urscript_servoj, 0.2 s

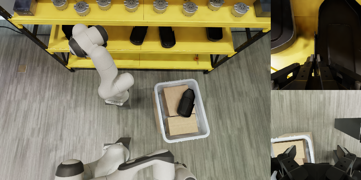R joints -1 -40 1 -152 -1 113 45, 338 -252 711, 0 -2 -100, -100 0 0, 85. L joints 118 30 10 -134 42 199 -77, -289 778 457, -19 49 -85, 92 39 2, 5. Camera 125 4 1648, 0 23 -97, 100 -2 0
servoj([-0.0131, -0.6911, 0.0187, -2.6612, -0.0094, 1.9760, 0.7920]) # right
rq_move(0) # right
servoj([2.0593, 0.5199, 0.1755, -2.3349, 0.7338, 3.4707, -1.3396]) # left
rq_move(239) # left

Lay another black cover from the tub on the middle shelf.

servoj([2.0574, 0.5201, 0.1817, -2.3393, 0.7614, 3.4443, -1.3457]) # left
rq_move(255) # left
